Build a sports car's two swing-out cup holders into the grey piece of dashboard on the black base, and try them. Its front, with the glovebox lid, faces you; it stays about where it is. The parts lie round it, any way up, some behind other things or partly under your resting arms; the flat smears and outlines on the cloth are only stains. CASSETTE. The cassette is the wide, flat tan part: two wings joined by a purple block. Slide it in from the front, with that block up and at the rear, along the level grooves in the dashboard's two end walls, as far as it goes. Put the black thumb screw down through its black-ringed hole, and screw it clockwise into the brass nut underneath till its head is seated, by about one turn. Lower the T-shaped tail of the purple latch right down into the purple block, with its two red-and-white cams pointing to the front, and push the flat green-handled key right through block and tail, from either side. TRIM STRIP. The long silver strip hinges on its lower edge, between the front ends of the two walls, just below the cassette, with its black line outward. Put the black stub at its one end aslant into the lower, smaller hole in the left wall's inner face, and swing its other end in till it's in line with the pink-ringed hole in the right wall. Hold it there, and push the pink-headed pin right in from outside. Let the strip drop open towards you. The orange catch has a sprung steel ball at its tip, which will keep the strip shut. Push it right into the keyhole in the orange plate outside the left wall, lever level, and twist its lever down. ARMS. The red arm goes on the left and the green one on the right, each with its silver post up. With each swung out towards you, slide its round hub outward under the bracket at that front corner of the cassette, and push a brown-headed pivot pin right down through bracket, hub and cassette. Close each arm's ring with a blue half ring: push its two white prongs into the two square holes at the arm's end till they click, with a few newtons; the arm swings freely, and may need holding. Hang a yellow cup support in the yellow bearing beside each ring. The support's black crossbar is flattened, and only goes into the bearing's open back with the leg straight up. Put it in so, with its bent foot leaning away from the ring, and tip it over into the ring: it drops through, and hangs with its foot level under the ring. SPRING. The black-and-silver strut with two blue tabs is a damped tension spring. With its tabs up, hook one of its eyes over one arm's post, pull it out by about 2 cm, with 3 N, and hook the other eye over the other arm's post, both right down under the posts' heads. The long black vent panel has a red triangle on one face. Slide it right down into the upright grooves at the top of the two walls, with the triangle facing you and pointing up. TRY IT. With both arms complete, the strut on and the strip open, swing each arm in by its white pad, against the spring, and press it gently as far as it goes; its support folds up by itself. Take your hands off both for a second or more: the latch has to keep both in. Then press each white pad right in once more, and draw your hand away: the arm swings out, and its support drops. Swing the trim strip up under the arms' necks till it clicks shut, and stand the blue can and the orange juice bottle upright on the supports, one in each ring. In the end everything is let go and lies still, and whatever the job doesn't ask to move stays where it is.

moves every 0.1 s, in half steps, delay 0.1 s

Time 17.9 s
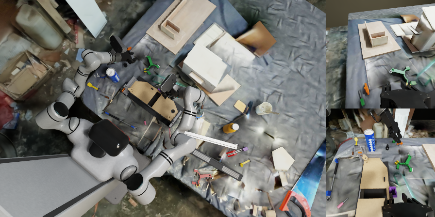C580 R502802329460586531560500580031e520739254 L457804379550580535554503416035e387771322

R496500493 L442532492486514526500
R496500493 L449530490485514524500
R494500494 L457524492487512520500
R494500494 L467518493491510515500
R496498493 L482508497495506508500
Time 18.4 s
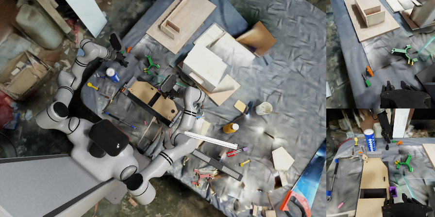C580 R503802329460586531561500580031e520740254 L444812376535592518543502410035e385764329

R496498493 L486508497495504508500
R494500494 L483510496495506508500
R494500494 L483510496495506508500
R493500493 L485508495495504508500
R493500493 L488506496497504507500
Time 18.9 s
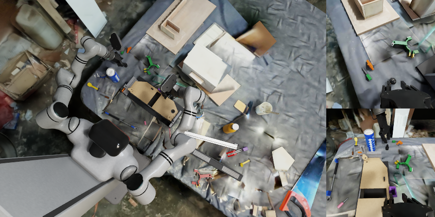C580 R503802329460586531561500580031e520739254 L439814375529595513539500408035e385762331

R494500494 L489506498497504507500
R496500493 L489508498496504505500
R493500493 L491506496498504504500
R493500493 L494502499
R494500494
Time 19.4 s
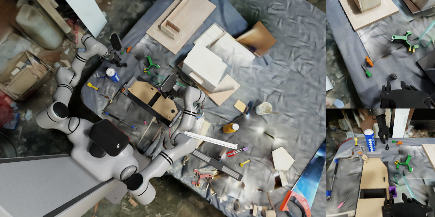C580 R503802329460586531561500580031e520739254 L436816375525596510537500407035e385760332

R496502493
R495500492
R493500493
R494500494
R496500493
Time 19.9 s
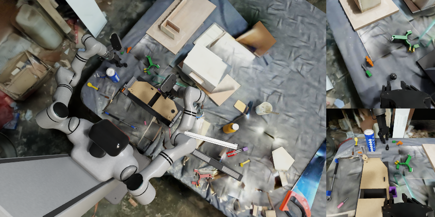C580 R503802329460586531561500580031e520739254 L436816375525596510536500407035e385760332

R494500494
R494500494
R494500494
R493500493
R493500493
R494500494
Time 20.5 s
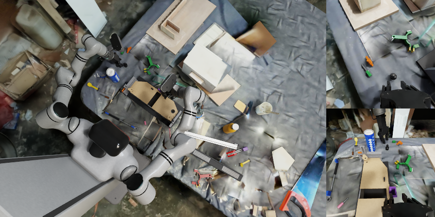C580 R503802329460586531561500580031e520739254 L436816375525596510536500407035e385760332

R496502493
R496500493
R494500494
R494500494
R493500493
R493500493
